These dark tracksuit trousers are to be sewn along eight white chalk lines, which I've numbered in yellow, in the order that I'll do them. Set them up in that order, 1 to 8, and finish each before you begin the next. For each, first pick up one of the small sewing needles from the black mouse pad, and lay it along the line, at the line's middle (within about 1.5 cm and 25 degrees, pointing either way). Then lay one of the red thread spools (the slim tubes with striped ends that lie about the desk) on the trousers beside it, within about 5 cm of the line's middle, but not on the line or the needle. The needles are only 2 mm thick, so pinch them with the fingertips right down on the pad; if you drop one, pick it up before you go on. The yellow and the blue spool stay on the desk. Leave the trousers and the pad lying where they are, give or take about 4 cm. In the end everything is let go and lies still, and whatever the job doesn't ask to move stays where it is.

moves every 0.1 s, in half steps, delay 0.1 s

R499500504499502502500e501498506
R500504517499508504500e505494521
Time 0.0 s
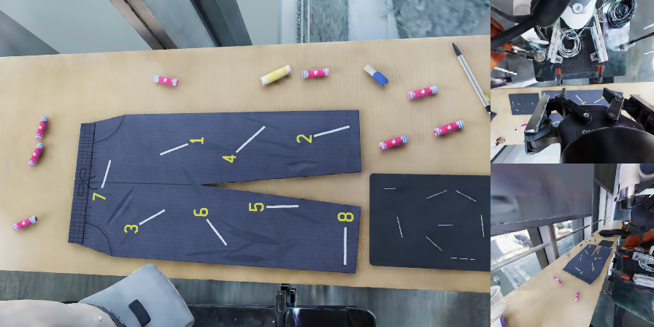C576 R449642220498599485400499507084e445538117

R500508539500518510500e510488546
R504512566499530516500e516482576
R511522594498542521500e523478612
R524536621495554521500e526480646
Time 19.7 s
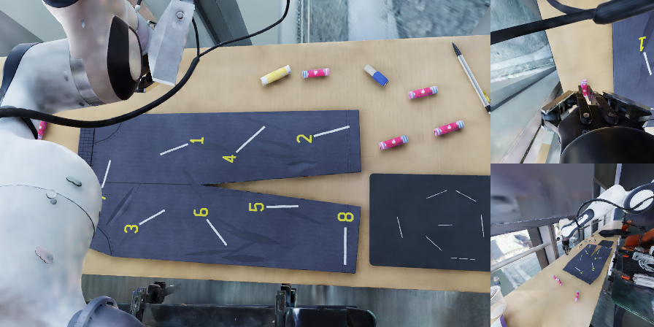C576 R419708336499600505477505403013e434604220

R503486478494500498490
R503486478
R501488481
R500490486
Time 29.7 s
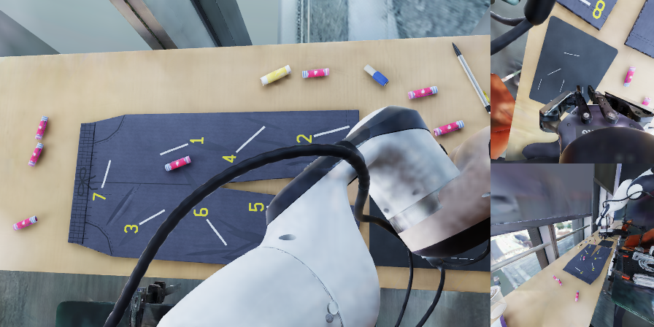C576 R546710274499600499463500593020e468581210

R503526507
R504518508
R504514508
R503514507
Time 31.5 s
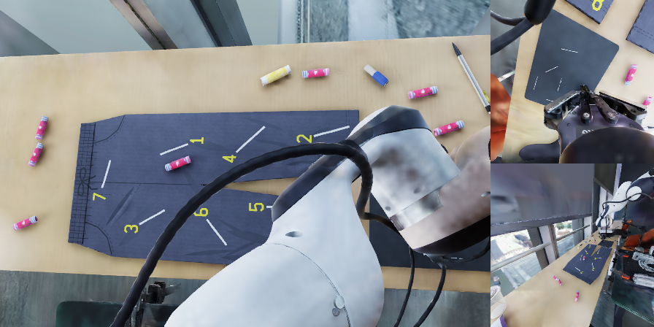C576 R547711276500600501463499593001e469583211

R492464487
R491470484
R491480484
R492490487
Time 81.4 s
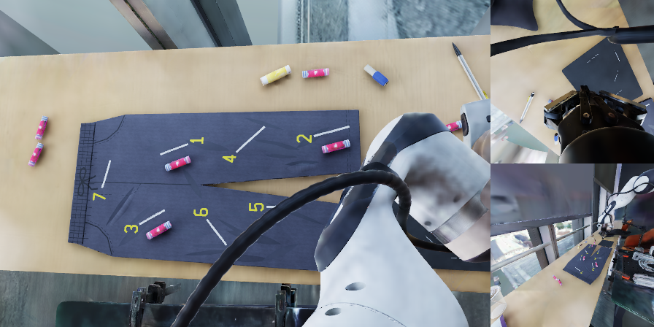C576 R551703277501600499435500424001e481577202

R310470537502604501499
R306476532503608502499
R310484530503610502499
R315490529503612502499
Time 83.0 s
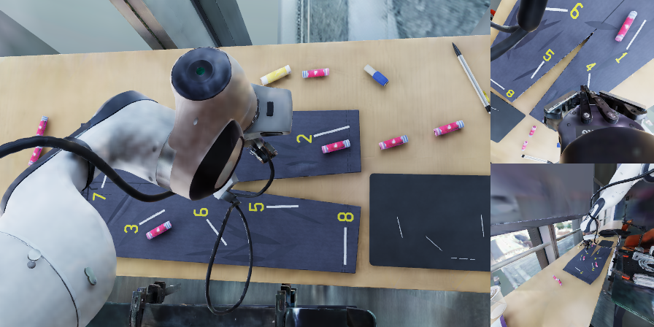C576 R466707298501600499431501573001e434573208

R497510515501506503499
R495508514501506503499
R497508512
R495508511
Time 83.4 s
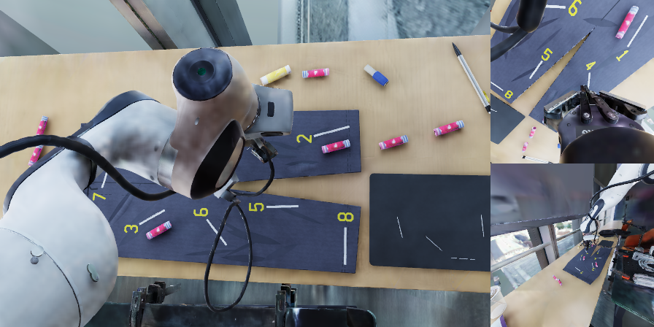C576 R466708299501600500433501574001e434574208

R497508508
R497506505
R499504502
hold
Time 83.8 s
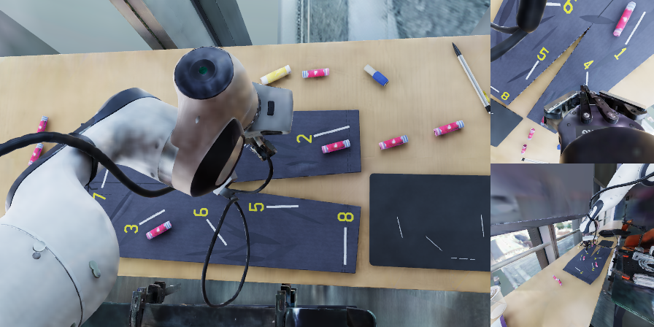C576 R466709300501600500434500575001e433575209

hold
R499496497
R499496497
R499498497
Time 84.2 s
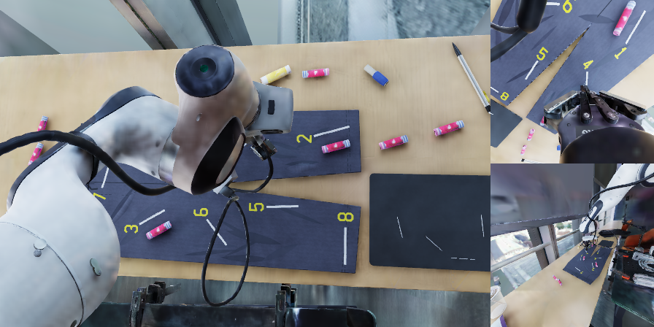C576 R466709300500600500434500575001e433575209

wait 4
R487502505500498500499
R478506514500496500499
R479510513
R485514507
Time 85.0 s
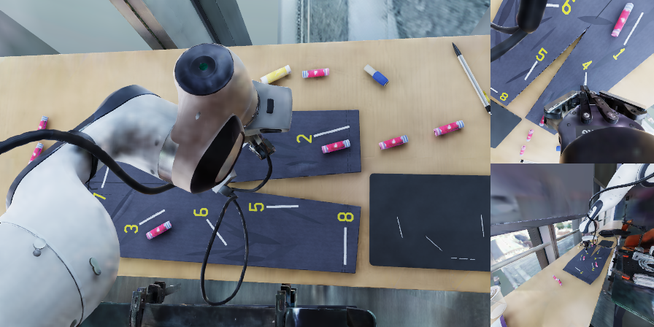C576 R464709301499600500433500574001e433576209

R495514504501498498514
R499512502501498498511
R503494507501500498510
R507478512501502498500
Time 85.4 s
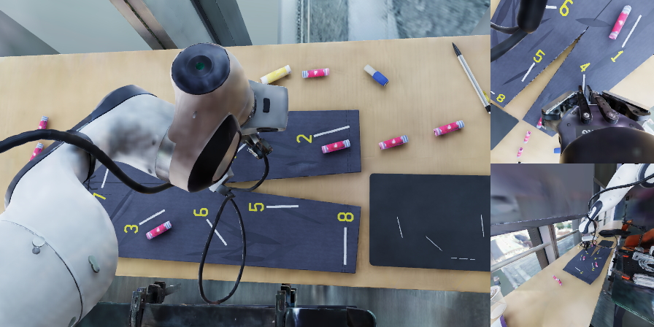C576 R463710301499600499433500574013e433576210

R531460533504516498523
R552446552504530498524
R583448581506550499522
R606460604506562499514
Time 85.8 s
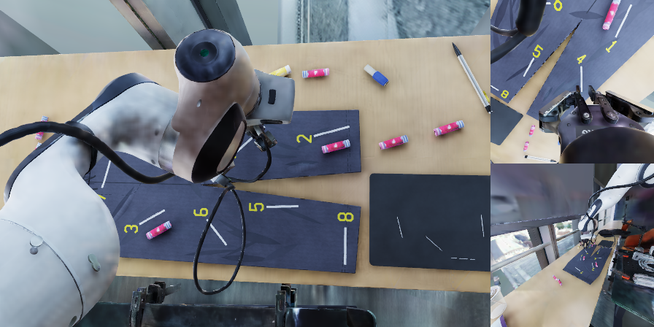C576 R467704306500600501440499580027e435577210

R619488620507568500505
R622514627508570498500
R606538618507560497500
R588550606505552496500
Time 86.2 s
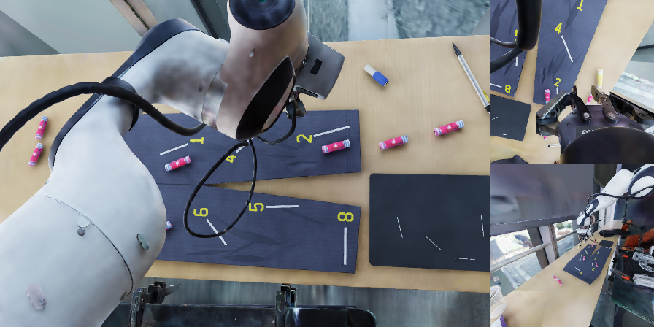C576 R485698320499600505472495596036e443585215

R554556583502536497500
R534554564502524497500
R513540545502512497500
R501526530502506497500
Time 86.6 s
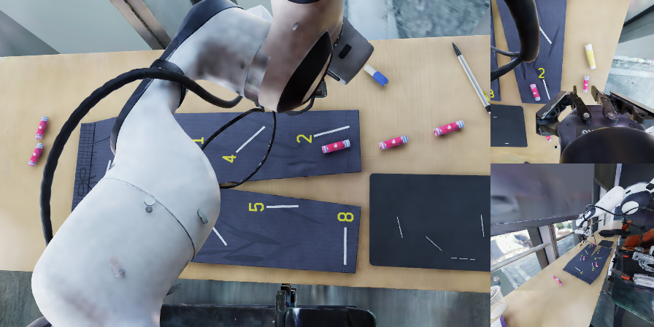C576 R495704330501600507491494599036e451600220

R496512519
R495504514
R498502511
R500504507
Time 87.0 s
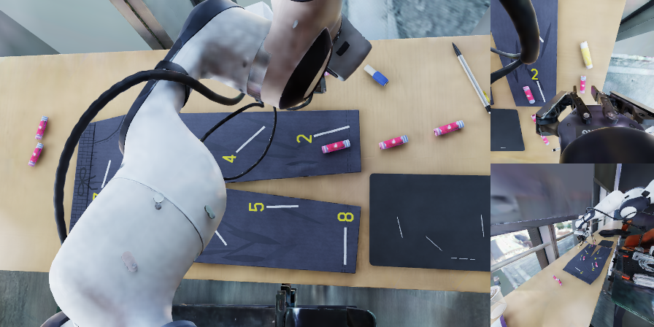C576 R495706332502600507493493599036e452605220

R499506504
R501508503
R500506500
hold
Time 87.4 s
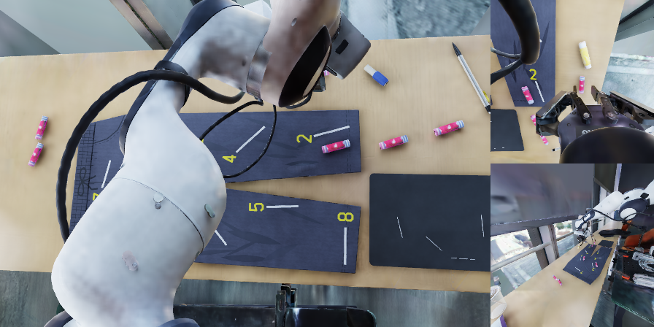C576 R495706333502600507493493599036e452606220

hold
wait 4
R500514500
R500528500
R501536503
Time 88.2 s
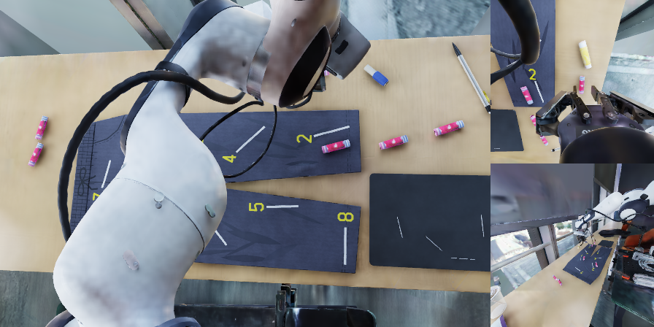C576 R495707333502600507493493599036e452607221

R502540504
R503532507
R503522509
R505512511
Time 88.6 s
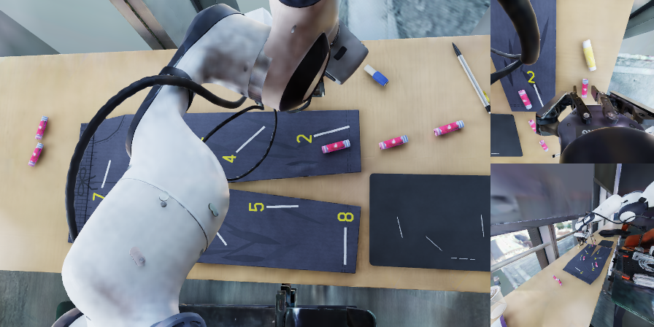C576 R495712332502600506493494600036e453609221

R504506512
R505504511
R503504509
R503504507504500501464
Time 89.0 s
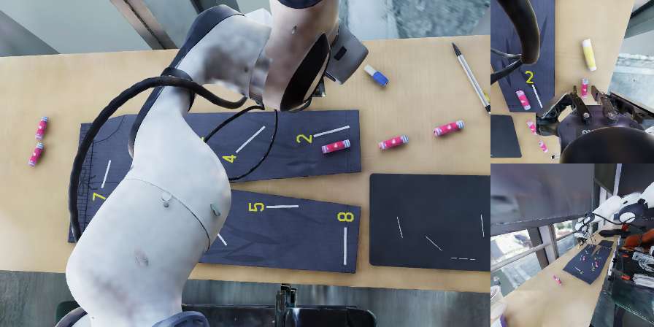C576 R495712332502600506493494600036e453610221

R503506507504500501464
R501506506504500501466
R499504504502500501475
R499502502502500501484
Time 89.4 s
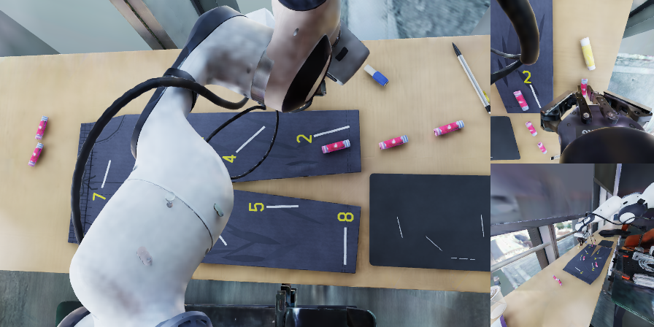C576 R495713333502600507493493600013e453611221

R499502502500500500487
R500492500500500500487
R500480500500500500487
R500464500
R498448499
R501450496
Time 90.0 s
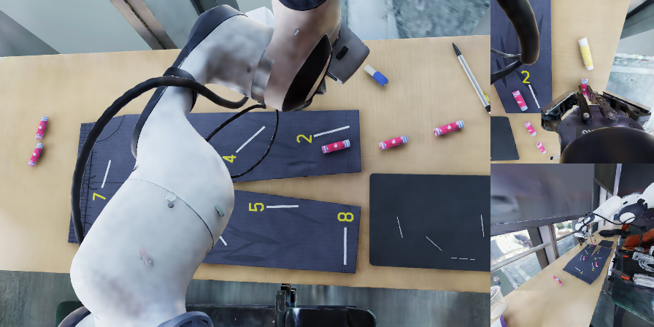C576 R495712334502600508493492599013e454611221

R501460491
R500474486
R499484480494500501490
R500488478493500500490
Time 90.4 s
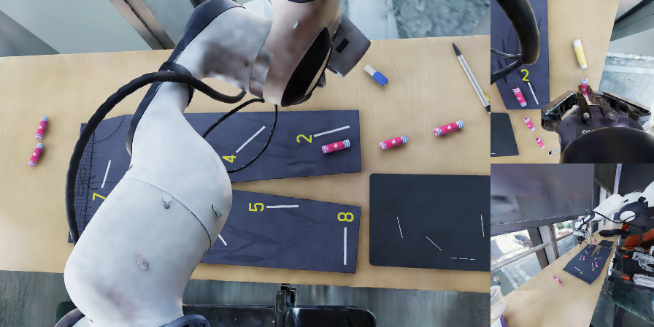C576 R495708336502599511493490599013e454609221

R500488478493500500490
R500488478493500500490
R498488482
R497490486
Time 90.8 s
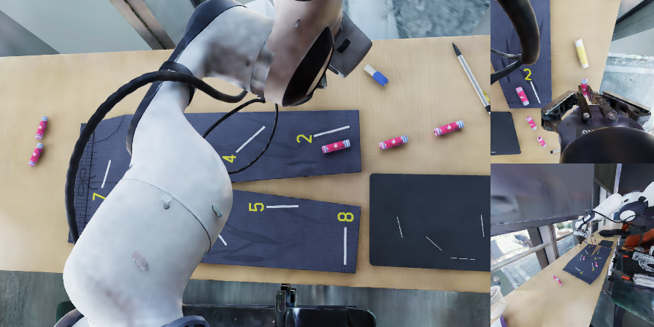C576 R496707334501600509494491599013e453608221

R497494491
R499500494
hold
R503504499
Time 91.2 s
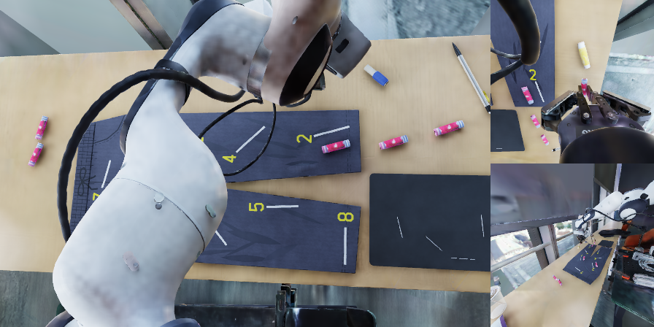C576 R495706333502600507494493600013e453606221

R503502502
R502500504
R501500506
R501500506
R501500506
R501500506
R501500506
R495490497503496499490
R490480490501492498490
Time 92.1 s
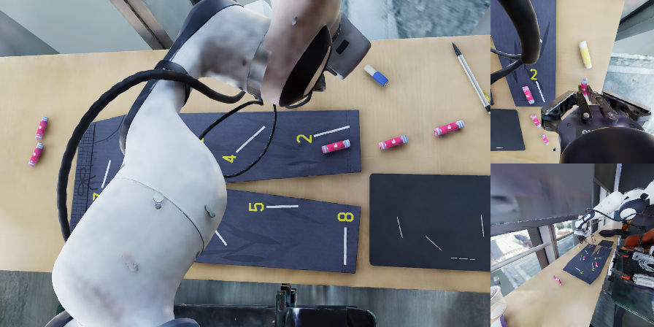C576 R495706332502600507493493600013e452605220

R469474460498478499490
R450468432497468498490
R424474392494452498490
R405478360493442500490
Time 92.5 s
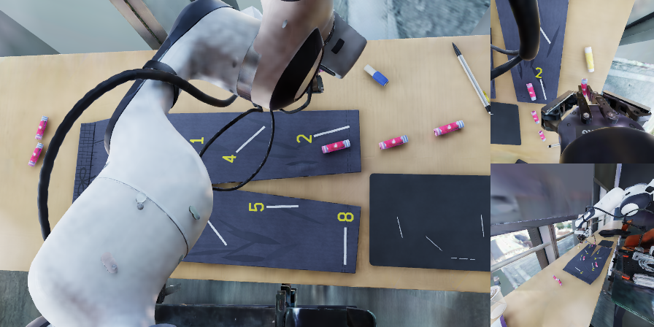C576 R492703329502600507481494598013e448599219

R394490340492436502490
R393504323489436502490
R409524331488444504490
R427530355491454503490
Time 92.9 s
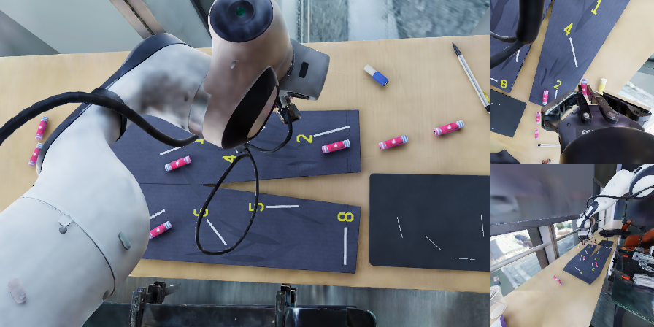C576 R477702313502600503450499587013e437582213

R451526398496466502490
R469522433501476503490
R484518463502486501490
R496516481504492501490
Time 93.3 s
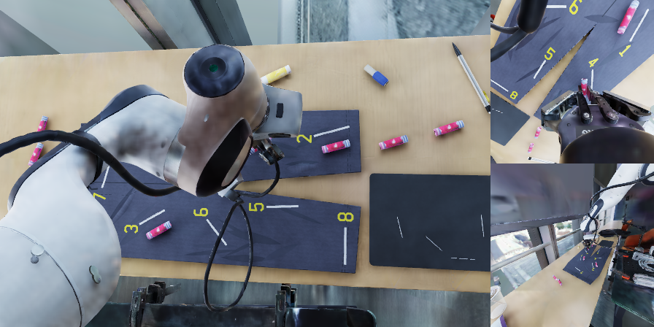C576 R468708297500600498435502576013e433574208

R503508495
R503500502
R505496506
R504494508
